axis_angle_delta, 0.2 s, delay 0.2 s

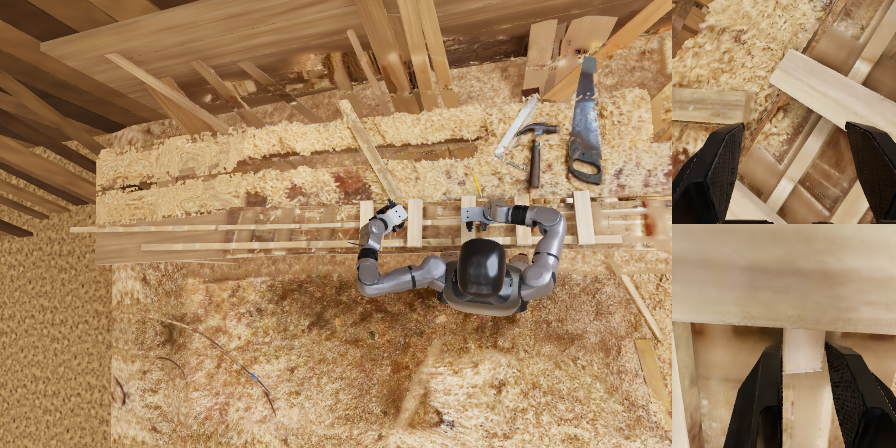R 202 16 12, -11 26 -96, 99 12 -7, 22. L 192 283 143, 44 -30 -84, -78 -60 -19, 58. Camera 5 4 1690, 9 30 -95, 10 -95 -30

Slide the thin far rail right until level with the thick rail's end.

right position: 0.7 -4.2 0.0; rotation: -0.98 0.11 0.19 0.5; gripper: 0.6
left position: 0.0 0.0 0.0; rotation: 0.23 -0.16 -0.96 0.1; gripper: 5.8
